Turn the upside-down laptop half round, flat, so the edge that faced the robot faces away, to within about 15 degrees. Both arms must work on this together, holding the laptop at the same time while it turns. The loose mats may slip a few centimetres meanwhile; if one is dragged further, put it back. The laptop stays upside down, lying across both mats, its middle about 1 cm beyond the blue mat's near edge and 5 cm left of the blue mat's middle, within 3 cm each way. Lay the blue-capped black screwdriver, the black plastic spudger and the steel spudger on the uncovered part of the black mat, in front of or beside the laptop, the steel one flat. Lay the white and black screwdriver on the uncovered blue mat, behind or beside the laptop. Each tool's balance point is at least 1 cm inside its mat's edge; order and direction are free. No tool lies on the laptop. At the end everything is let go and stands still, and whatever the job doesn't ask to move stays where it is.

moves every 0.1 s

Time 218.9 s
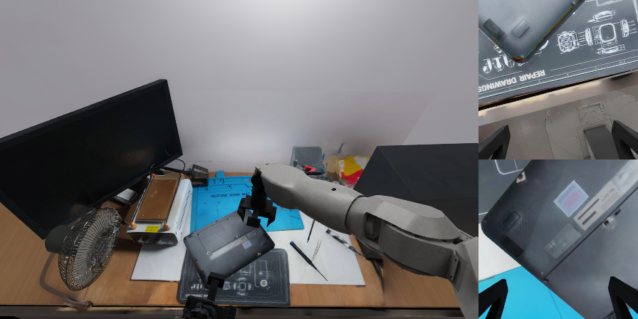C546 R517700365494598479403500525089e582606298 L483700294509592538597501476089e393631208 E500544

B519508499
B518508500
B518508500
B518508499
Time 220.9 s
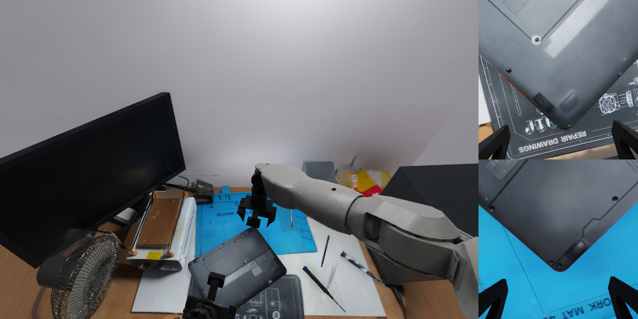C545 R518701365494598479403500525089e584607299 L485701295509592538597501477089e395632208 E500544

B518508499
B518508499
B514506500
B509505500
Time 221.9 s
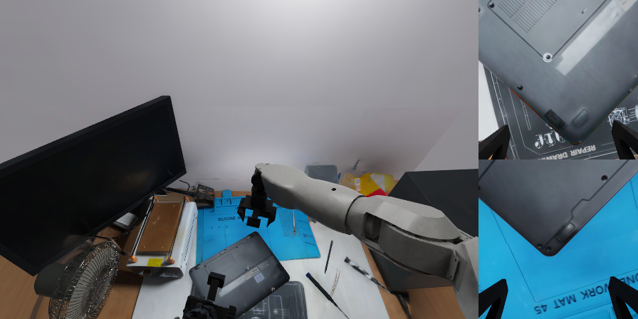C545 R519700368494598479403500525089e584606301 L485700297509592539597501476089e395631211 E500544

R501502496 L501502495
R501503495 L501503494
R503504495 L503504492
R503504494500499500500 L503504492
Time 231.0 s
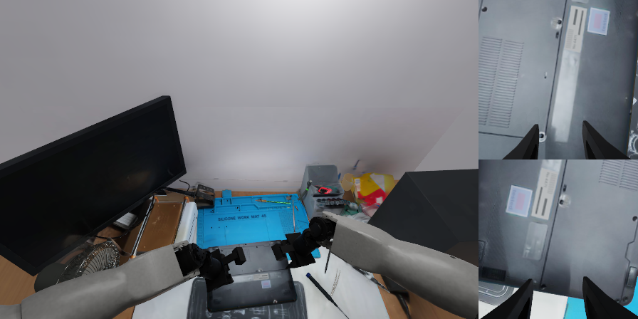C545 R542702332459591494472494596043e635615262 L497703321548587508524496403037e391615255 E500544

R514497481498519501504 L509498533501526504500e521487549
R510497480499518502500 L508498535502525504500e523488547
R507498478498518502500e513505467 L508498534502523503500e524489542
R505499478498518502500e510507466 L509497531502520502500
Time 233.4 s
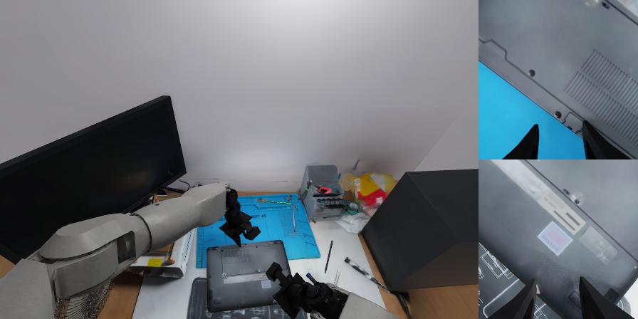C545 R534705311465587536566495575038e632633221 L507709353529591471429500429038e431611293 E500544

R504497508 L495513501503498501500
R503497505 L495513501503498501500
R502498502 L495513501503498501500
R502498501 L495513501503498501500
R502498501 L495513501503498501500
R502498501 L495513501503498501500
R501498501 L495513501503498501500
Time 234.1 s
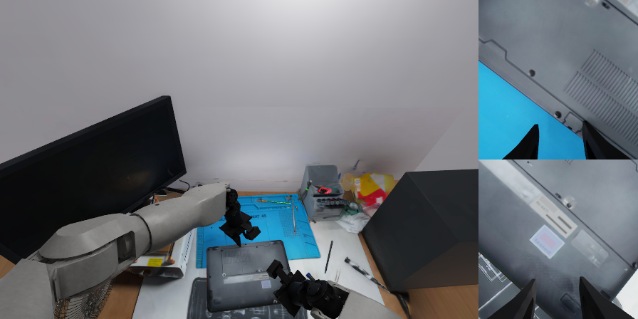C545 R535705313465586537566495575038e632633222 L507709353529591471429500429038e431611293 E500544

R501498501 L495513501503498501500
R500498501 L495513501503498501500
R500498501 L495513501503498501500
R501498501 L495513501503498501500
R500498501 L495513501503498501500
L495513501503498501500
L495513501503498501500
L495513501503498501500
L495513501503498501500
L495511502503498501500
L495510501503498501500
R500498499 L495506501503498501500
R500497499 L495503501503498501500
R501497498500500501516e508492506 L494498500502498500518
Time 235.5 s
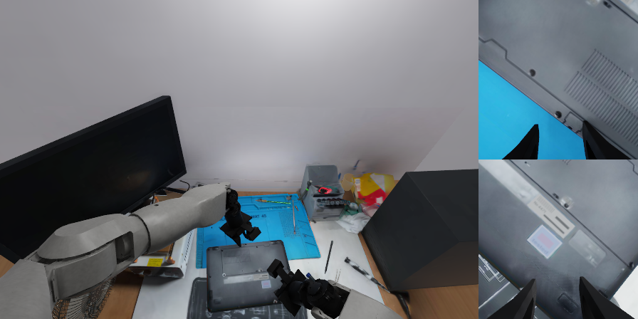C545 R535705313465586537566495575041e632632222 L508709353529592473430502429041e429611293 E500544

R503498498500500500516e510490508 L492494500501498500518
R509497500499498499540 L485493496501497502540
R509496501498496498538 L482492497501494502536
R511497501496492497524 L480494495502490503523
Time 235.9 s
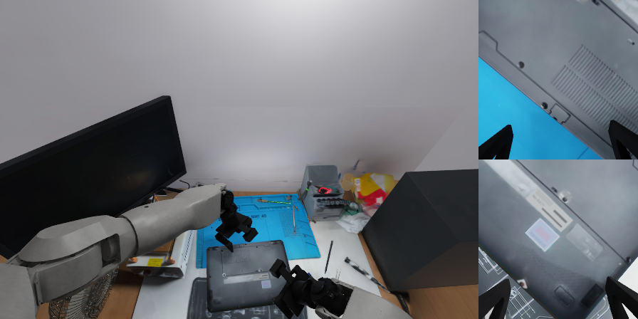C545 R537704312464587533563496578086e636629226 L503707352528593477434501425086e423610290 E500544

R513497503496489496506 L478496494503486504506
R517497507496486495500e518474536 L476498490503484504500
R520497511495484494500e518470542 L476500487503482504500
R522496513496481494500e516469543 L474501485502481504500e470504474
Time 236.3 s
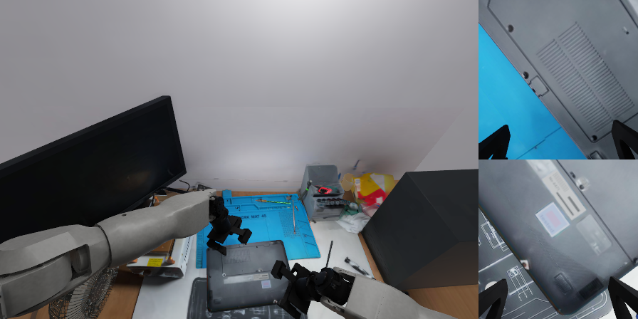C545 R540704311463591520548500588089e641622236 L495706349527596488454502411089e412610284 E500544

R523495516497479494500e514468542 L473501483501481503500e471505472
R524495518498478494500e512468540 L473503480500481501500
R524495519499477495500e510470537 L472503477499481499500
R522495521500476495500e507472535 L474503474498481498500
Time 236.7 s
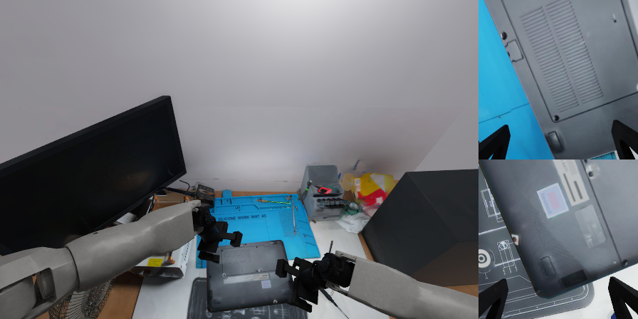C545 R545705314464593507524502597089e644614248 L486706343529596497479503402089e401611273 E500544

R520495523501476496500e503476533 L476502475498480499500
R516494528502477496500e498480532 L483502473498480499500
R512494530502479497500 L490502471499481498500
R506495532502481497500 L497503468499482497500
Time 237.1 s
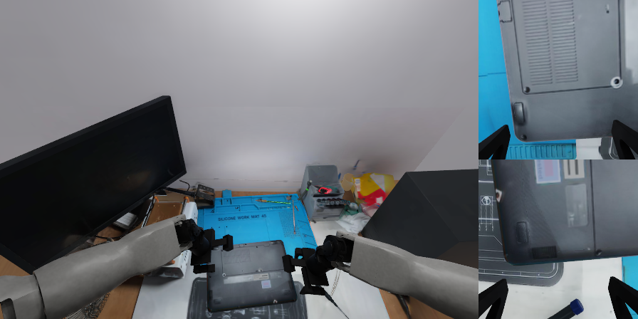C545 R552705322468595497494501600089e644607259 L481706336532595506508504400089e393613261 E500544

R499495529502481498500 L500504466498481498500
R495496528501481499500 L504504466498481498500
R494496529501481499500 L507503465499482497500
R493497531502482499500 L503504463499482498500
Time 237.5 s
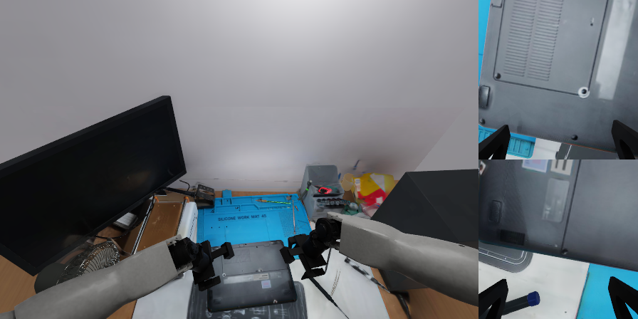C545 R551704332472595489467501594089e638605270 L483705326532593516534504406089e390618248 E500544

R491497530501482499500 L498504462498481498500
R489497528501481500500 L493504461498479499500e496511451
R486497527501481500500 L491504460498478499500e496510449
R490497517500489500500 L493504468498485499500e496505464
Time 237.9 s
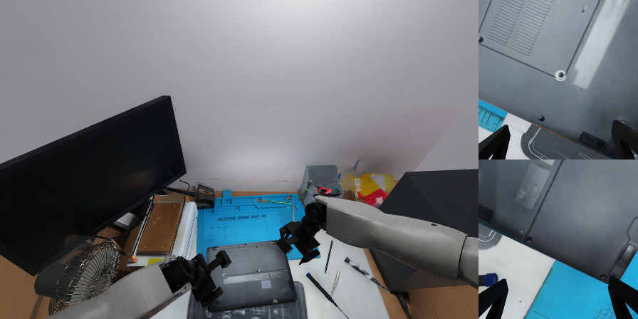C545 R548704342475596484445500583089e629605280 L481706317530592524555503417089e389622235 E500544

R489497515500490500500 L496504468498485499500e499506465
R491499513500488500500 L498503471498487500500
R492501514500489499500e481505510 L501502476498489500500
R491498509501494500500e487505505 L502502484498494499500
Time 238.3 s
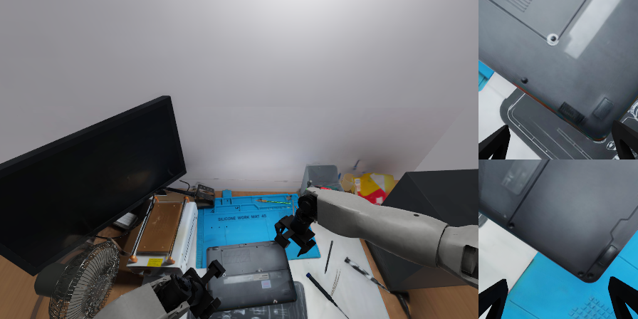C545 R546704348479596481434501575089e623605285 L478707309524593528569503428089e389624223 E500544

R491499506501495501500 L507501487499495498500e500499495
R494502503499493500500 L505499490499494499500e499498499
R496501504499494499500 L504497493500495500500
R493499507500495500500 L502498494500495500500
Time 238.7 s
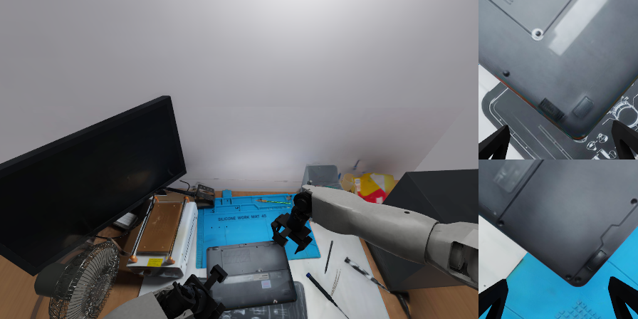C545 R545705349480596478428501569089e619606287 L480706306523593530574503433089e389625221 E500544

R495497507501495500500 L502500493500495500500
R494498506501495500500 L505501488498496499500e498496502
R495498506500495500500 L506500489499495499500e496494505
R497500503500496499500 L503497497
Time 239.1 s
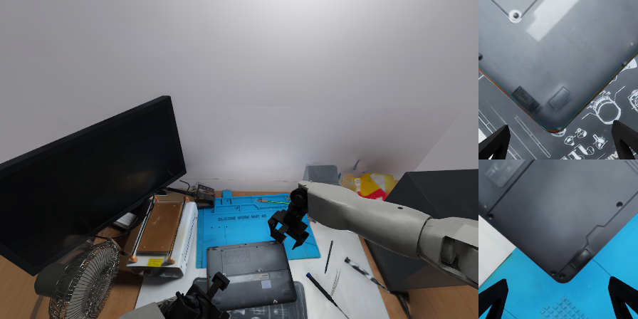C545 R543704352481596478424500565089e617605289 L483708300523593529578500438089e389626220 E500544

Re496503499 L495495507
Re499503497 L497497504
R499500498 L498498501
R500501496 L498498501
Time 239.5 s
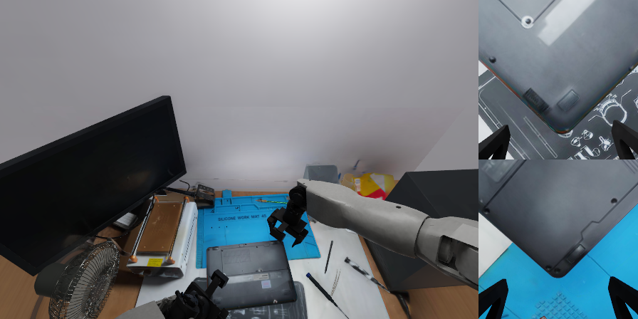C545 R542703353482596479423499564089e616606289 L482707302522593530579501439089e389625220 E500544

R500501496 L498498501
R500500498
hold
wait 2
R500506500 L502499499500502499500
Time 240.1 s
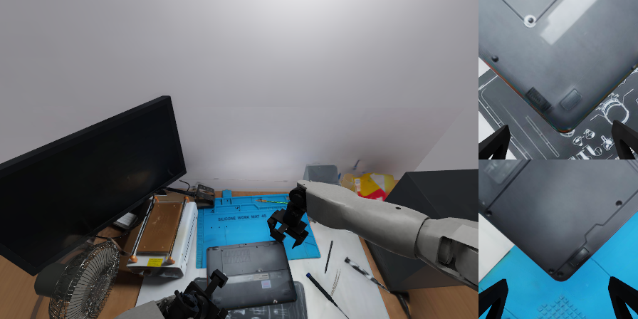C545 R542704353482596478423500564089e615607289 L482707302522593530579501439089e389625220 E500544

R499514501 L504500498501503498500
R497517500 L502507499
R495517498 L499514497e496494511
R495516499 L499518497e498495513
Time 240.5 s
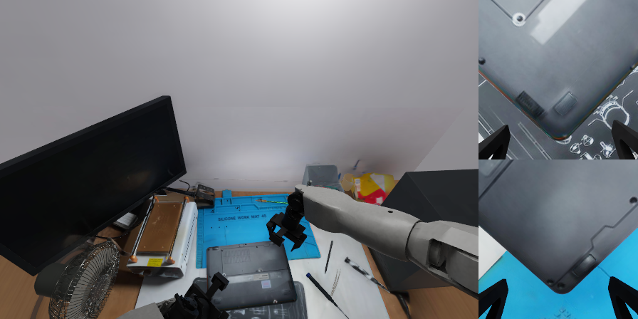C545 R542710352482596478423500564089e612609288 L483711300525592530577500437089e388624222 E500544

R496516500 L498514502
R497512499500500501495 L497509507501499500495
R497508498499500501495 L501508503500500500495
R496504497500500501488 L504504501499500499488e501498509
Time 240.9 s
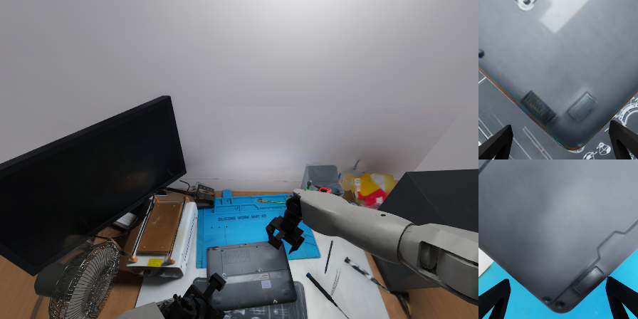C545 R542715352482596477423500564082e609611288 L480715302523592531578502437082e388624225 E500544

R494502497500500501491 L508501502500500499491e501497512
R490500494499500502490 L510496505501501498489
R484500493500500503494 L510494506501501498494
R477500490499499505495 L512491508502500496500
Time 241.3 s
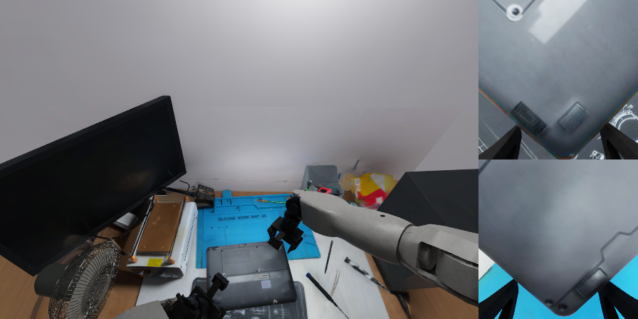C545 R541715352482596477423500564070e609612288 L483715303525592530577500437069e388623228 E500544

R470499486498498507500e493509495 L516488510503500495500
R468499483497497507488e492510494 L517487513504499495494
R464501478497497508494 L519484515504499495494e503499512
R459499478497497509494 L522482517505499494494e503499513
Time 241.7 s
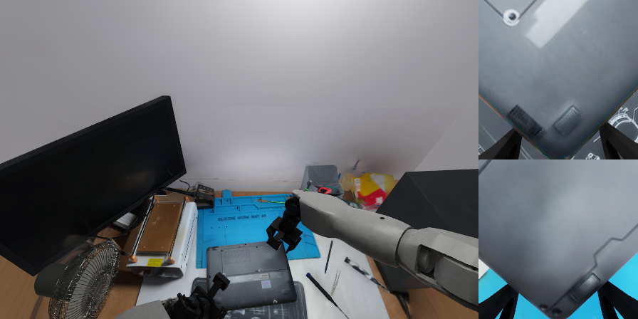C545 R540715352481596477423500564069e609613287 L484715303525592530578500437068e388623229 E500544

R456499476496496509494 L523480520506500493504
R454497477496496510504 L525479521506500492500
R453496478497496510500 L526477523507500491500
R452492479497496511500 L527473524507500491500
R451489480497496511500 L528469526508500490500
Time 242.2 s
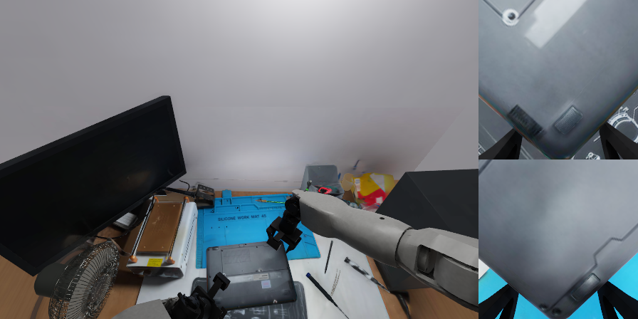C545 R540715352481595477423500564069e609613287 L484715303525592530577500437067e387622230 E500544

R451483481497496511500 L528464526508499490500
R451478482497496511500 L528459526508499491500
R454475482497496511500 L530456527508499490500e500496513
R457474482497496511500 L531455528509499489500e500495514
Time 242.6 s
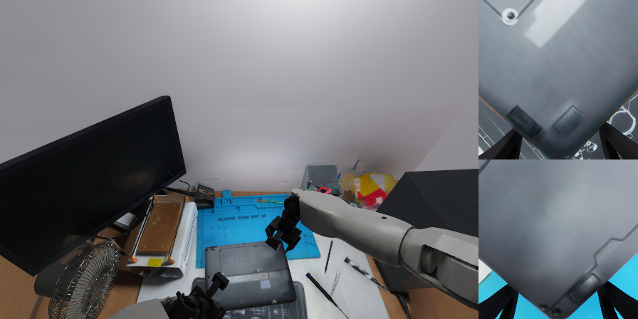C545 R539712351481596478423500563069e610613287 L483712302524593529577500437067e386621230 E500544

R456477482496496511500 L531457529510500490500
R456480482496496511500 L530461529509499490500
R455484482496496511500 L530466527509499490500
R455486480496496511500 L531468525508500490500
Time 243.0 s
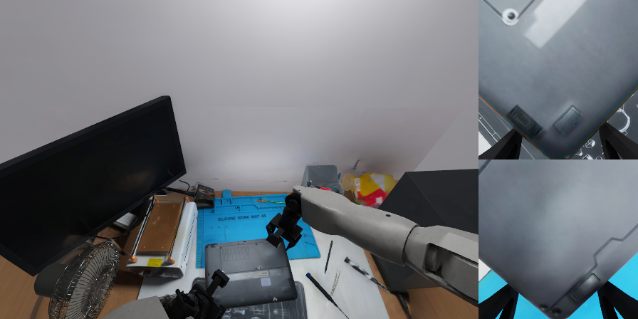C545 R540710352481596478423499563069e611611287 L483709303524592530577500437067e385619232 E500544

R455487481496496511500 L530469526508500490500
R455487481496496511500 L530469526508500490500
R455487481496496511500 L530469526509499490500
R455487481496496511500 L530469526509499490500
R455487481497496511500 L530469525509499490500
R455487481496496511500 L530469526509499490500
R455487481496496511500 L530469526509499490500
R458486481496498511500 L529469526508501490500
R461484481496499511500 L529469526508502490500
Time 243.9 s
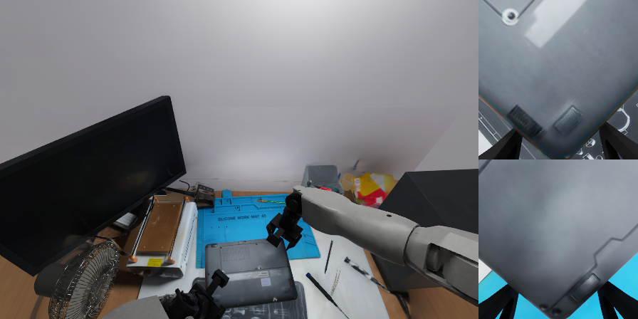C545 R540709351481596478423499564069e612611286 L483709303525592529577500436067e384619232 E500544

R465485479496502511500 L530469529508505489500
R468486477496503511500 L532470530508508489500
R471487475496506511500 L534471532508511489500
R473487474497508511500 L537471532507513489500
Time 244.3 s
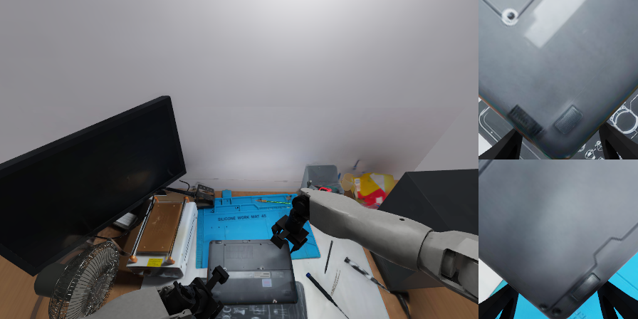C545 R545709349478596480431500572069e618611283 L482709307529592527569499428067e383616237 E500544

R476486472497511511500 L539470534507516489500e506492536
R476484471497512511500 L542469534506518489500e507490539
R476483471497514511500 L544469536506521488500
R476481473498515511500 L546469537506523488504
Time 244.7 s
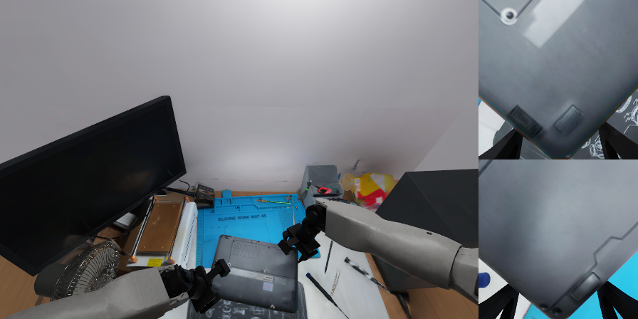C545 R552709341474595485448500586068e629611274 L482709314533592519551499414066e384612247 E500544

R475480474499515511500 L550470535505523489500
R475480474499515511500 L554472529503523489500
R472481474499515511500 L556473525502524489500
R469480476499514512500 L556474522501524489500
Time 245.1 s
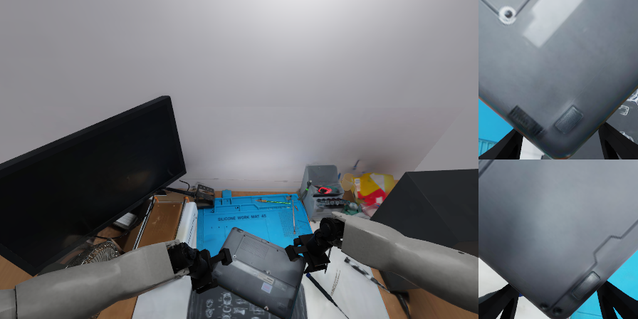C545 R557709333470595492473500596068e638610263 L482709324535593509527499404066e387608260 E500544

R467478478500514513500 L556475521500524489500
R465476481501514513500e509507475 L557476519500524489500
R463476482502514513500e507508475 L557478516499525490500
R461477482502515513500 L557480511499525491500
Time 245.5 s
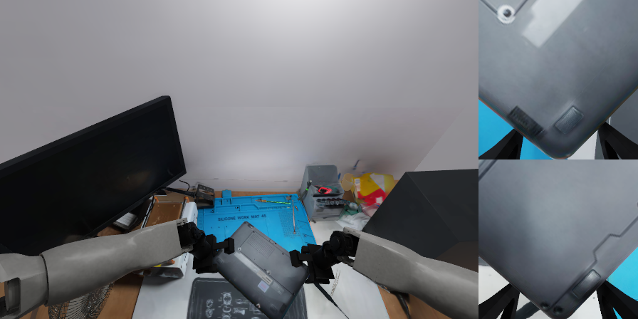C545 R558708325466594501498499600067e644612252 L483709336534594500502500400066e394605272 E500544

R460476483502515513504 L558483507498525491500e534505530
R460474487504514512500 L558484505497525491500e536508526
R459473491505515512500 L559486505498525491500
R458473493505515513500 L558490500497525492500
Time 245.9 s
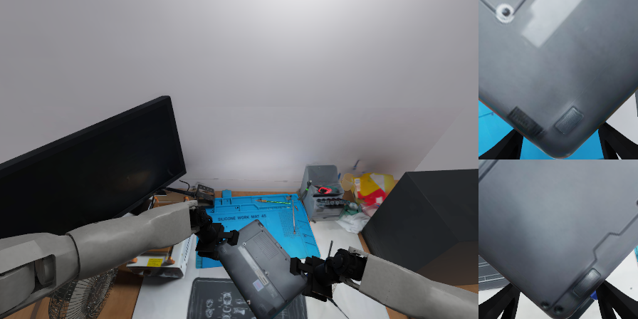C545 R556708317466593510524498597066e647614242 L486709346530595493477500403066e403605281 E500544

R458473496506515513500 L559489500496525492500
R458472499507516512500 L559489499496525492504e542510521
R458472503509516511504 L558491496496524492500e541514516
R458473505509515511500 L555496492495523492500
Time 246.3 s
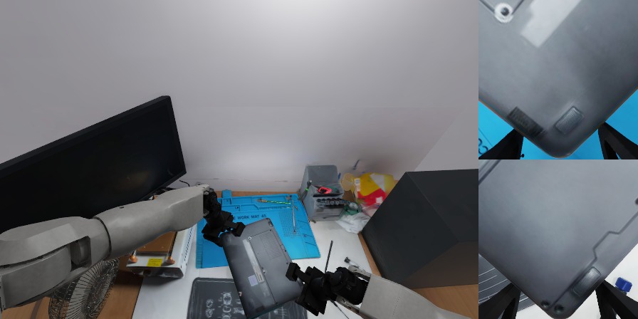C545 R552707311467592520546497589066e646619232 L490707356527596488455502411065e413606288 E500544

R459476507508513511500 L552501486494520492500
R461476512509512510500 L550500486494519493500
R466473520509507509500 L547496483495514492500
R468473523510506509500 L545496482495512493500e524512501
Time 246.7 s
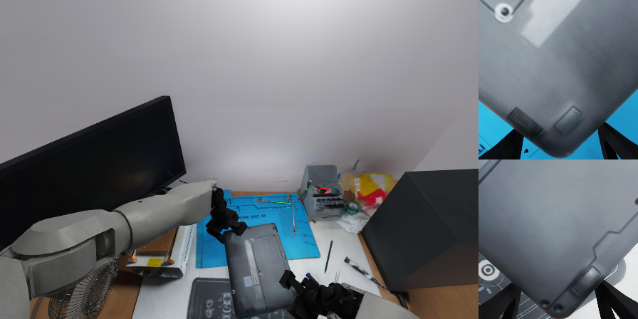C545 R546710305470592525560498580065e640626223 L493710359524595482440500420065e422607293 E500544

R470473526510506508500 L544499481495511492500e524514499
R472474526510505508500e491506506 L544502477495510492500
R473475524509504508500e494503510 L542503474494508493500
R475474529510503508500 L541503476494508493500
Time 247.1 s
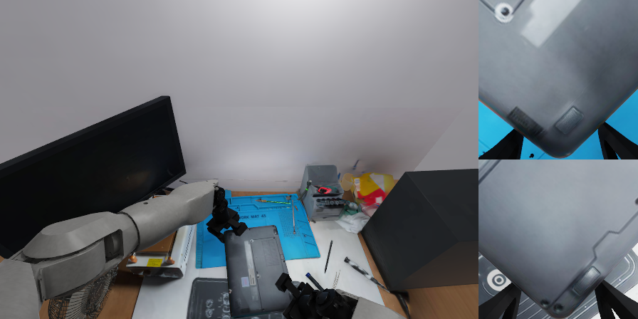C545 R543712303471592526565499576065e638628222 L494712360523595481436500423065e426610292 E500544

R477472533511503508500 L543500479495507492500
R477473533511502508500 L541500478496506493500
R476474533511501508500 L539500477495506493500
R476474533511501508500e496499516 L539501476495505493500
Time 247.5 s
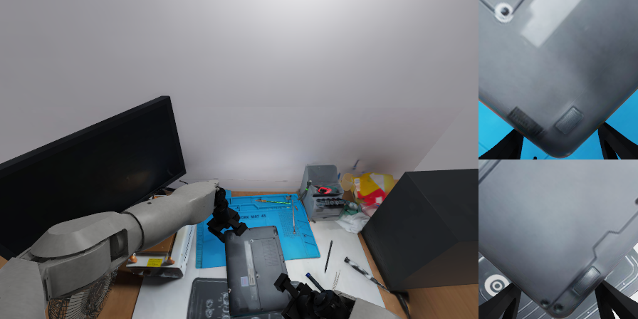C545 R542713303472592527566498575065e637629222 L494714361522596481435500424065e428610293 E500544

R477473533511501508500e498498517 L540500476495505492500e513510496
R479469534511501508500 L541498476495505492500e512510496
R481467535512501508504 L541497475495505492500
R480467535512501508500 L542496477495505492500
